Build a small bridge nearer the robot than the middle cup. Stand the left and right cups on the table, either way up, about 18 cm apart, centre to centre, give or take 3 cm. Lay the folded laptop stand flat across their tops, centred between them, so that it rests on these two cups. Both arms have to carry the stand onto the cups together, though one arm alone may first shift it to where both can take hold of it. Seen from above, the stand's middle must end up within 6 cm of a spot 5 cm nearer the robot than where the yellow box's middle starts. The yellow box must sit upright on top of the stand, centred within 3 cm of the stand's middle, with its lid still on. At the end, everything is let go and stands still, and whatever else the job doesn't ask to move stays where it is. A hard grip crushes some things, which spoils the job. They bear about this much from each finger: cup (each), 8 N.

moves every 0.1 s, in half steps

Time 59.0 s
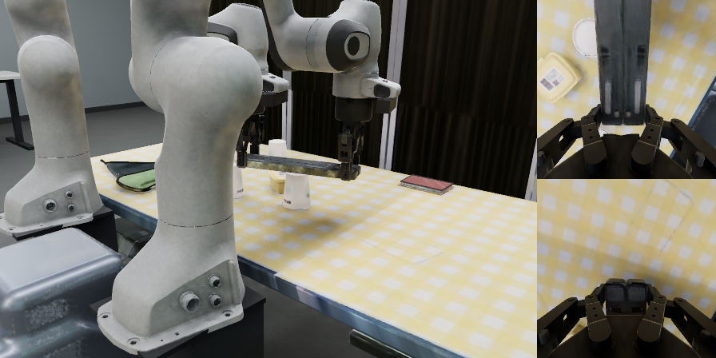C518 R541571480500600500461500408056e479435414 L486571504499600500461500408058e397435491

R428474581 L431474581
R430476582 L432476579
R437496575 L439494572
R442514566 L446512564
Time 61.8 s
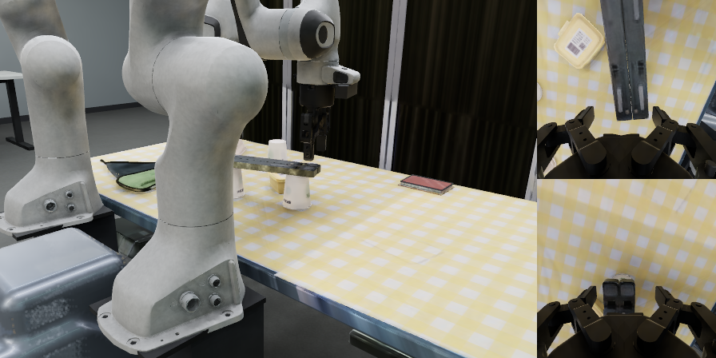C518 R527566493500600500460500408085e474434414 L476566525500600500447500415085e389434491

R531464395 L600498521499556501500
R532460388 L617514526499562501500
R532460394 L619512528499564501500
R527466408 L604514523500558500500
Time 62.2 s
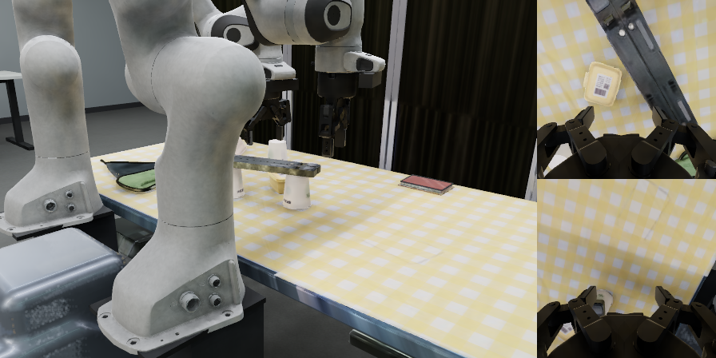C518 R534559471500600500460500408085e462434401 L500568530500600500415500448085e407437501

R524472418 L590524518500552503500
R516478438 L554550512501536501500
R512482451 L531568507500522500500
R505492477 L509564502499510499500
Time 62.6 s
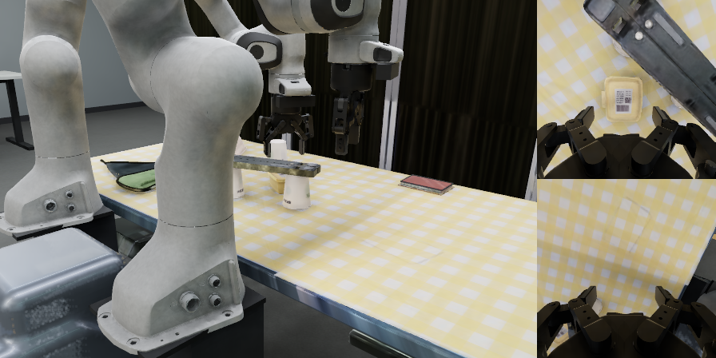C518 R538554460500600500460500408085e456436394 L510579532499600500405499470085e421443507

R501498493 L503550503
L503520503
L501504501
hold
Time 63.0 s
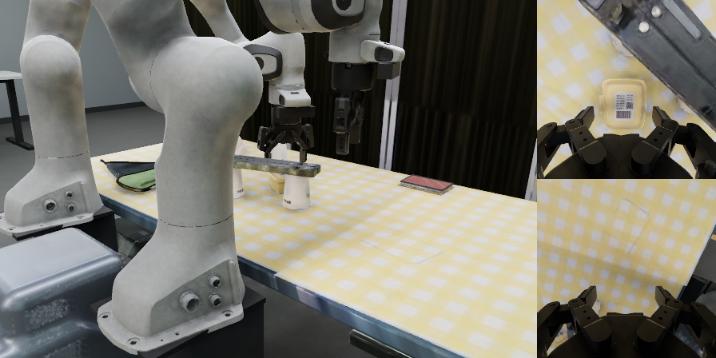C518 R538554459500600500460500408085e455436394 L510583532499600499405499470085e424446509

hold
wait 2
L497522500
L497544500
L500560500
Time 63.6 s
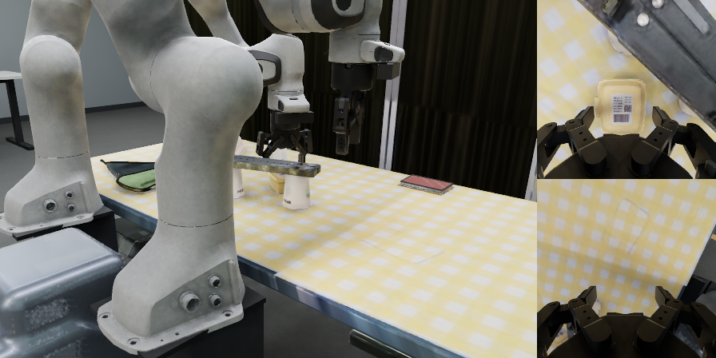C518 R538554459500600500460500408085e455436394 L509589532499600499405499470085e426447510

L504556501
L506536503
L504526501
L503514500503500500460
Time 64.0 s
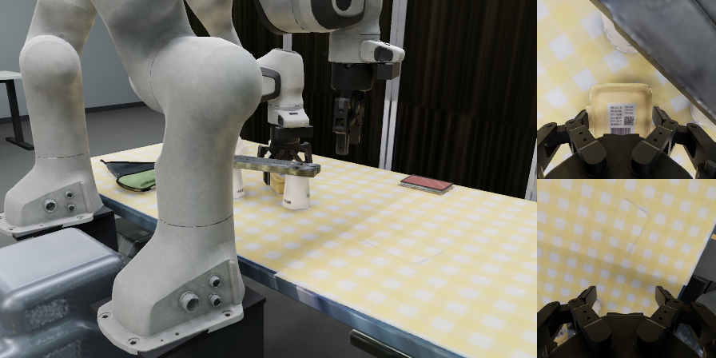C518 R538554459500600500460500408085e455436394 L509596532499600500405499470083e431451512

L503506500503500500460
L503500500500500500460
L501500501500500500460
L500500503500500500460
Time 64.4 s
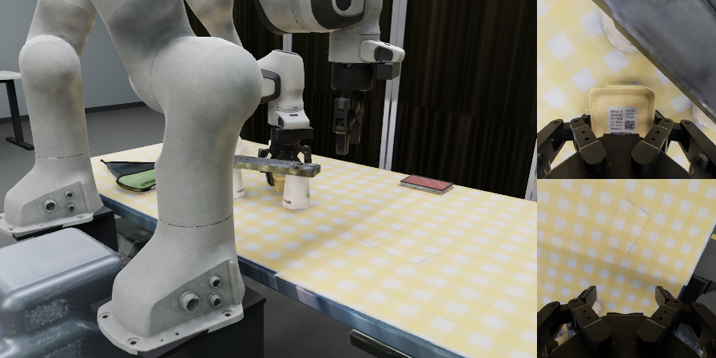C518 R538554459500600500460500408085e455436394 L510596533499600501405499470065e431451512

L501500499500500500460
L501482499500492500460
L500462500500482500490
L500428500500474500490
